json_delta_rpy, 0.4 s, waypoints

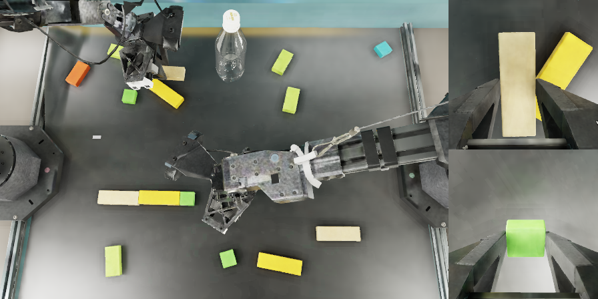R -45 -16 49, 0 -1 -100, 87 -50 1, 29. L 229 145 51, -3 -37 -93, -100 7 0, 27. Camera -134 0 704, 27 1 -96, 2 -100 -1

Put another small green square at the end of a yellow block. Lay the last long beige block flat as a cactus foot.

{"right": {"position": {"x": 54.0, "y": -38.9, "z": 6.3}, "rotation": {"roll": 0.7, "pitch": 0.0, "yaw": 20.0}, "grip": 0.27}, "left": {"position": {"x": -88.2, "y": 58.4, "z": 4.8}, "rotation": {"roll": -0.4, "pitch": -0.3, "yaw": 2.4}, "grip": 0.24}}
